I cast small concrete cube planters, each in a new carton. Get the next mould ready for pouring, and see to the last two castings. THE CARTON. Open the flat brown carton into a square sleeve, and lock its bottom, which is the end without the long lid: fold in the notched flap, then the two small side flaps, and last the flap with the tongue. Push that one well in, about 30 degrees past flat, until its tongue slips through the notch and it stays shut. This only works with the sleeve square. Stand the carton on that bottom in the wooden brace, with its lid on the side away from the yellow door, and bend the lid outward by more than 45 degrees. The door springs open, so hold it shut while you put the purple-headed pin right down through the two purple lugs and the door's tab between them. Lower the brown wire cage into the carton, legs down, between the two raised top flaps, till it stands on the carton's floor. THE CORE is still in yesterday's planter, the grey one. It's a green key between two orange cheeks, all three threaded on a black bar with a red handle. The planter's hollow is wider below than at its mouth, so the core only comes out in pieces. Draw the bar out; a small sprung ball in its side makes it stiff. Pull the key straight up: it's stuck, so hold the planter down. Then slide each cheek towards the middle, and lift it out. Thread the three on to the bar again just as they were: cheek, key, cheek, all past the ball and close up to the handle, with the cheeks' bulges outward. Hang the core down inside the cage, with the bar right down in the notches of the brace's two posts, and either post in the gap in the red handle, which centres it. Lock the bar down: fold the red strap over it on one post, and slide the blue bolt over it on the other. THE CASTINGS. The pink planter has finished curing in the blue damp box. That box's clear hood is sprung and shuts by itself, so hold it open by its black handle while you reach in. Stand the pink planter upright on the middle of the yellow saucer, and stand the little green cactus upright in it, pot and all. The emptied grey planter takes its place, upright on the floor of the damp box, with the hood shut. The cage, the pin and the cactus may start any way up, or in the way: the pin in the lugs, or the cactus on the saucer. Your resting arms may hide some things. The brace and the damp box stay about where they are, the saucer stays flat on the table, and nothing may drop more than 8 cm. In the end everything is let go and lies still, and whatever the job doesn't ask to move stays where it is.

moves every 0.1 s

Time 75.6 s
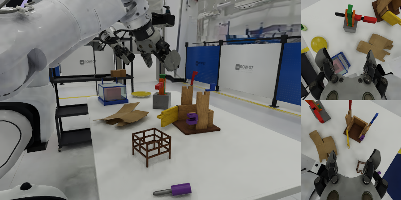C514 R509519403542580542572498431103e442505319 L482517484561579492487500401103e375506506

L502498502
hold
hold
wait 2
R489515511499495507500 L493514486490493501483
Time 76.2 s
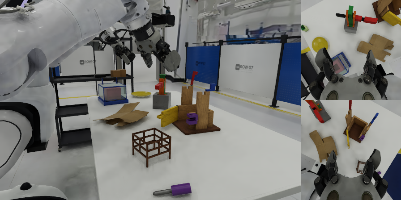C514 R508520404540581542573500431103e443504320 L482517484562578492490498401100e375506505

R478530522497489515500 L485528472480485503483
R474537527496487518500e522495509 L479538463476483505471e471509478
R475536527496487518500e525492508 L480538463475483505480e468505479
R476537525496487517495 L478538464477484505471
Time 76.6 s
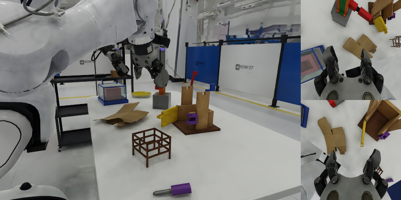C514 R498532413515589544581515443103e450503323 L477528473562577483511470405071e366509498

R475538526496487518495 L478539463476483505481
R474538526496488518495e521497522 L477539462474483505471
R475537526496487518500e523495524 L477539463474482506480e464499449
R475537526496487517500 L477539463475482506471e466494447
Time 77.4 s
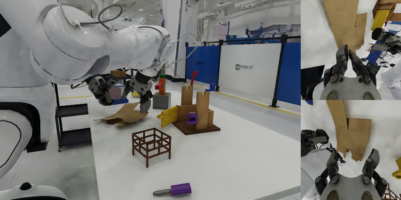C514 R480555430465588534582546466097e463501341 L462557446567565464553424462000e342506458

Re503497498 L492510492495496503500
Re503497498
hold
hold
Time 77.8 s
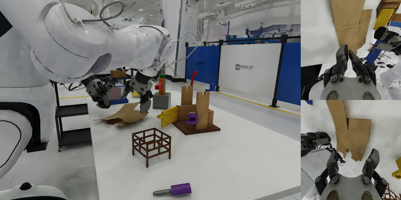C514 R480555430465588533582546466097e464500340 L461559445566565464555424465000e341505455

hold
R498507501 L499509501
R497514501 L498519502500498500500
R495518501e505495496 L497523501
R494518501e508492496 L497521500
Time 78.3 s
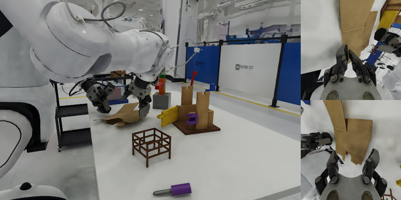C514 R479560431465587534582546466097e464500340 L460565445567565465555424466000e341505454

R497518498 L498516500
R496518500 L500511500
R494511502 L501505500
R490504504e506494499
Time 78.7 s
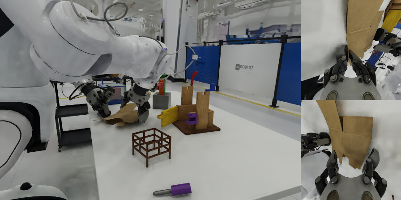C514 R477565431465588534582546465097e465499340 L460568445567565465556424466000e342505454

R490500505e509492498
R492500504
R492496504
R491491505
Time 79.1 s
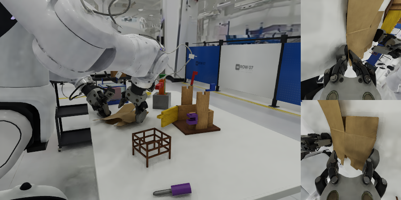C514 R476565432466588533582545464098e467497339 L460568445567565465556424466000e342505454

R490488505e508492498
R490487506e509490498
R489488506501497500500
R488488506
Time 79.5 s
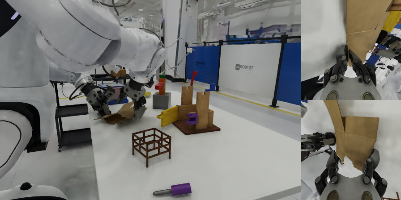C514 R474561433467588533582544464098e470495338 L460568446567565465556424466000e342505454

R487488506
R487487506
R485485507e508491500
R484485508e509490500
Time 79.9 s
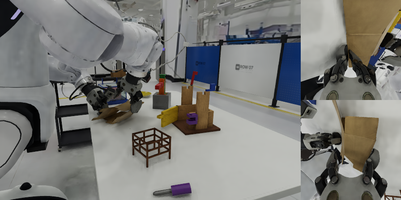C514 R471556435466588533582545465098e471493338 L460568446567565465556424466000e342505454

R484488507
R484488507
R484490508
R485493507e505494503
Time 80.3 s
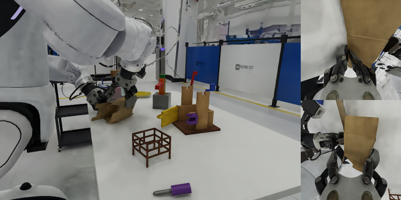C514 R465552438466588533582545465098e472492338 L460568446567565465556424466000e342505454

R488495505e507493502
R493497502
R494498503
R493498504
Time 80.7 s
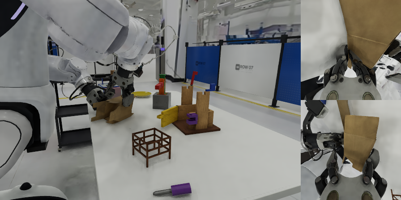C514 R463551439466588533582545465097e474490339 L460568446567565465556424466000e342505454

R491498505
R491498504e504495502
R491498504e505494502
R495499501
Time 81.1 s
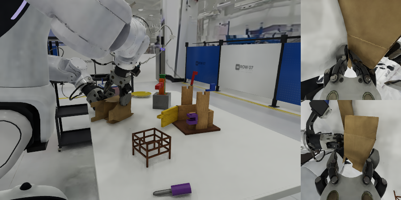C514 R461550440466588533582545466097e475489340 L460568446567565465556424466000e342505454

R497499501
R498499501
R498499501
R498499501
R498499501
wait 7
L488488505
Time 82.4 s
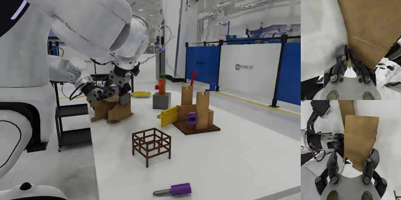C514 R460550440465588533583545466097e475489341 L460568446567565465556424466000e341505454

L478476510
R503503501491501492500 L479465511
R506505502483503484500 L483462507
R505503506481502481504 L487458506
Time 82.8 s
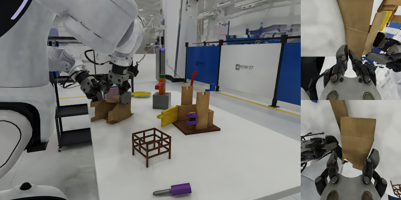C514 R462552441479596519586527458098e478486349 L453555450567565465556424466000e334500455

R507505504480502481500e518471553 L487458506
R507508503483501485505e514471547 L492474504
R510511500486501487500 L496491501
R507515499493501493500 L498499500
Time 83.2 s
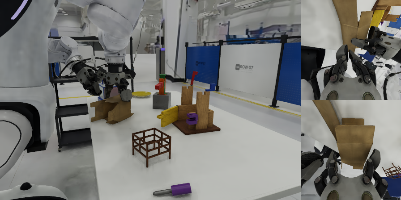C514 R463556442498600499588501453102e482478365 L450547451567565465556424466000e331497456

R503517500
R503512499499501500460e502496503
R501504499499500500460e503493503
R504500499500500499460
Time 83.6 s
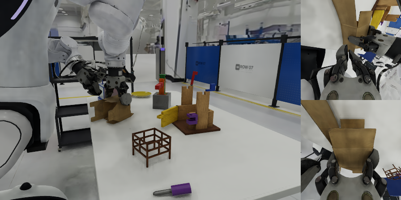C514 R463559442499600497588500453096e482477367 L450546451567565465556424466000e331497456

R503501499500500499460
R503502499500500500460
R502502499
R502501499
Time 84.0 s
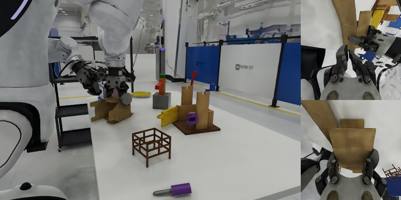C514 R464559442499600497589500454095e483477367 L450546451567565465556424466000e330497456

R502502499
R502502499
R502502499
R502502499
R502502499
R502502499
R502502499
R502502499
R502502499
R502502499
R502502499
R504480499
R506458499
R510460502513509503460 L504491502510505488500
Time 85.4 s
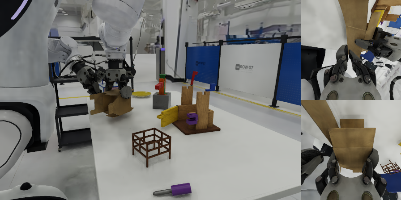C514 R464551440498600496588500453094e484474367 L450546451567565465556424466000e330497456

R511476503525518507460e500512438 L508481504521510477500
R510488498530523510460e484531422 L504479502524512476500
R508488500532522510490 L503480501524512476500
R508490498532523512490 L504480502524512476500
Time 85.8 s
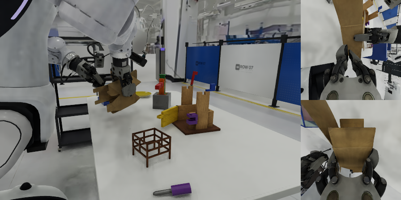C514 R469543444492590543568537436094e476484336 L455533453586544473515429431000e322490463

R510491497532523512490 L504482502524512476500
R513492497532523512490 L505482502524513476500
R513492496531523512490 L505482502525513476500
R514493494531524511490 L506480504525512475500
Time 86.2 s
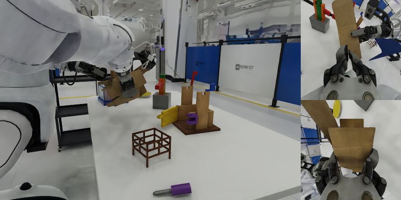C514 R474537446500558581539575446094e456494316 L457523453593521469479459411000e320487473

R514494494531524511490e448515475 L508480505525512474500
R513497493530523512490e451517486 L508480505525512474500
R515498493530524513490 L509479506526512474500
R515498493530524512490 L506488504515507485500
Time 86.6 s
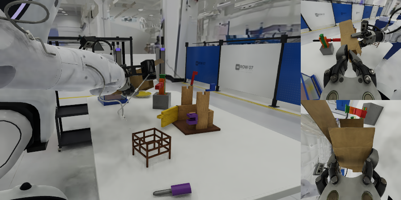C514 R481530445524517595512597479093e439500311 L459515454591500458458501409000e323490482

R515498493530523512490 L504497502505503496500
R509503495517514508490
R503507496504505503490
R503502497
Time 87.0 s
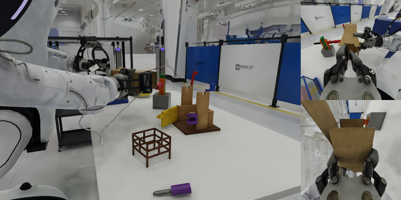C514 R483530444538500592501600499093e430505314 L459515454590500456456504410000e325490484

R503501498
R503501498
R502501499
R502501499
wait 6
L513499494500500499500
L526498487500500497500
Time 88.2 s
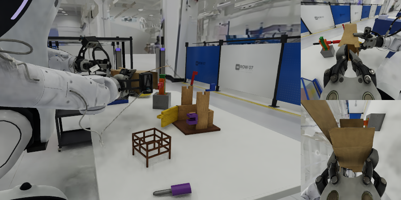C514 R484530444539500592502600499093e430505314 L462515452590500456456505410000e327493484

L526495488500500496500
L527496488500500496500
L531499486500500496500
L522498491
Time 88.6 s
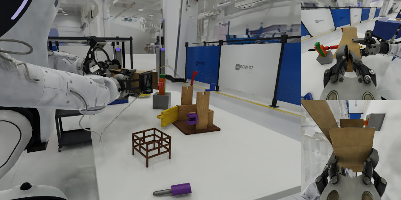C514 R485530443540500592502600499093e430505314 L472515447589496455456507411000e336501481

L511507497
R496499502 L505520498
R495498502 L507527497
R493497504 L509525495
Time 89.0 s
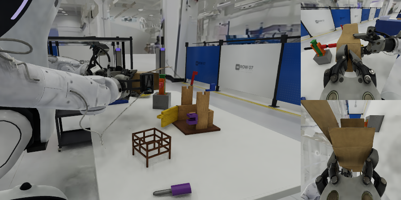C514 R485530443539500592502600499093e430505314 L475522446589495455456507411000e340504480

R497499502 L513515494
L516512493
L500506500
L486503507
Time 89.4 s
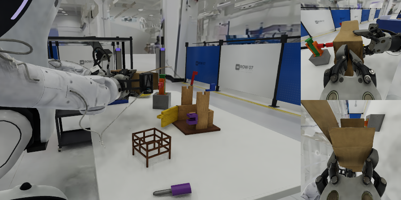C514 R484530444539500592502600499093e430505314 L478526445589494455456507411000e344507479

L479505509
L482505507
L488503505
L490503504500500501536
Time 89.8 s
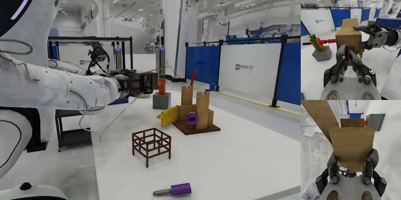C514 R484530444539500592502600499093e430505314 L471528448589495455456507411004e339503482

L491503504500500500536
L491504503500500500527
L495504502500499501508
L495503502500499501538
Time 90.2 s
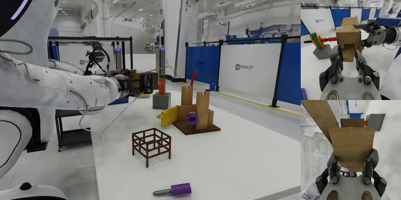C514 R484530444539500592502600499093e430505314 L469529449589495456456507410035e337502483

L494503503500500500537
L493503503500500500526
L493504502500500500507
L496502501500500500532
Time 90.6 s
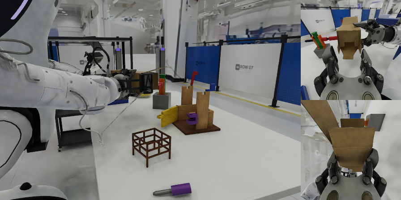C514 R484530444539500592502600499093e430505314 L467529450589494456456507410071e336501483

L498502501500500501531
L499501500500500500521
L499500500500500500505
hold
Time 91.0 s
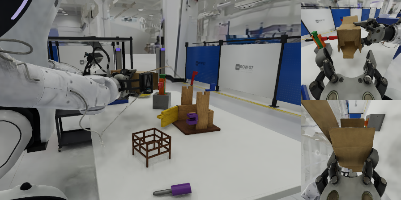C514 R484530444539500592502600499093e430505314 L467530451589495456456507410102e336501483

hold
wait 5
L511503493501501501500
L522506487502501502500
L529501484
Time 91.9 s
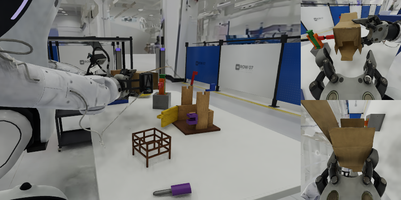C514 R484530444539500592502600499093e430505314 L471532447589498455455507411102e339504482

L530497486
L520496494500500499485
L510496501500500499485
L503499502500500500460
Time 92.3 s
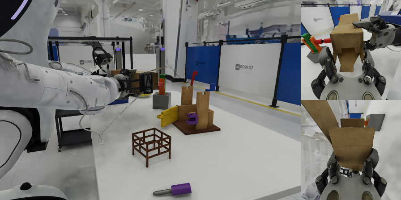C514 R484530444539500592502600499093e430505314 L478531445589498455455508411084e344507480

L502500501500500500460
L501499500500500500460
L502499501500500499473
L502499501500500499485
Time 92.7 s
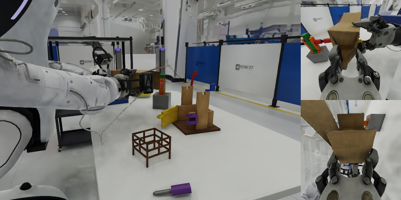C514 R484530444539500592502600499091e430505314 L478532445589498454455508411037e345507481

L502499501500500500494
R499500500499500500460
R499500500499500500460
R500500499500500500460
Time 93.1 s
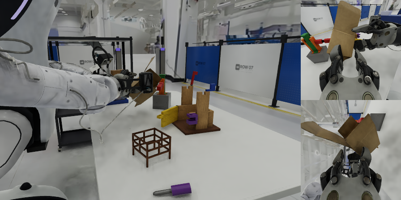C514 R484530444539501592502600499054e430505314 L478532445589498454455508411034e345507481

R501501499500500500460
R501501499500500500460
R501501499500500500474
R501501499500500500492
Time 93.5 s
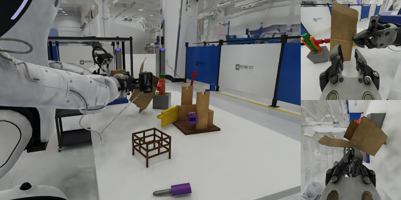C514 R484530444538500592502600499000e430505314 L478531445589498454455508411034e345507481

hold
hold
hold
L504500498500502500500
L508500496500505500500
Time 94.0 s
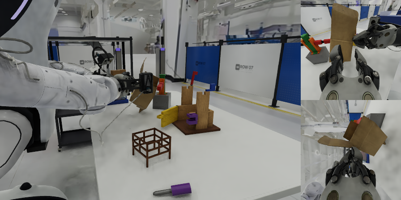C514 R484530444538500592502600499000e430505314 L479531445588498452453507412034e346508481

L510500495500506500495
L510500495501506500495
L507500497501504500500
L503500499
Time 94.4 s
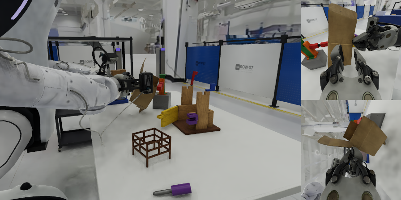C514 R484530444538500592502600499000e430505314 L482531444585498447447508415029e350509484

hold
L499502499
L487502505500498500500
L477501509499496500500
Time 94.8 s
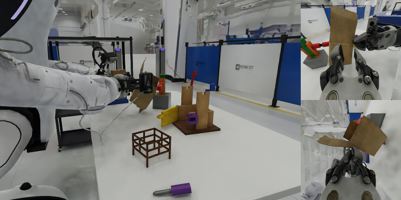C514 R484530444538500592502600499000e430505314 L480530445586497449449508414029e348508484

L474504510500496501500
L483504505
L486503504
L487502505500498500500
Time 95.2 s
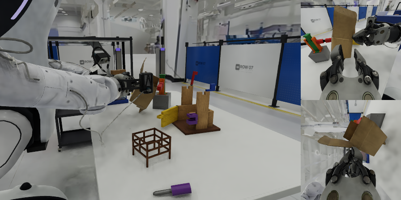C514 R484530444538500592502600499000e430505314 L473531448587497451452508413029e342505485

L487503506
L488503503
L490502503500499501500
L491501503
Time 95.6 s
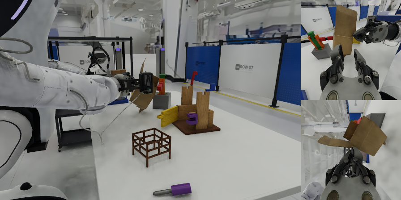C514 R484530444538500592502600499000e430505314 L470531450588498453453508412029e339502485

L491501503499498500500
L492502503
L492503502
L495502501
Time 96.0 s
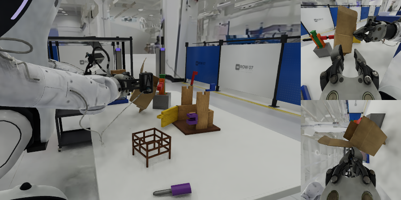C514 R484530444538500592502600499000e430505314 L467531451589497454454508411029e337501485

L498501500
hold
hold
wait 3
L502482498503498502526
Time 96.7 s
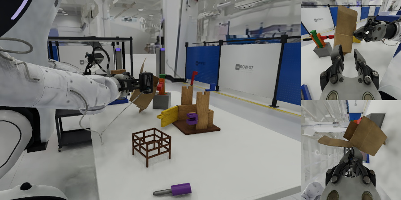C514 R484530444538500592502600499000e430505314 L467531451589499455455508411033e336501485

L506463496505497504526
L520457487511495507533
L532466480517493512519
L540461475517492512526
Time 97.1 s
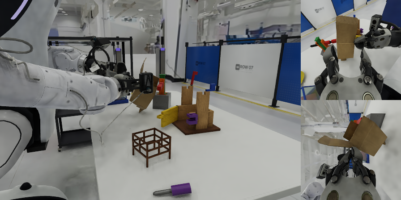C514 R484530444538500592502600499000e430505314 L476520445591523465460519410072e339503481

L544457476517491510517
L541464480514493507521
L538471483511495505513
L528494492506497503507
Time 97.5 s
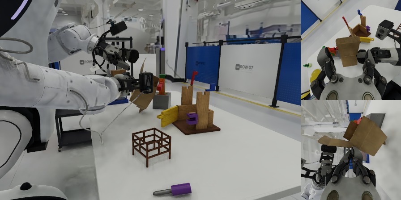C514 R484530444538500592502600499000e430505314 L489513440589540479465532412095e357513471

L521507497
L509512502
L503504502
hold
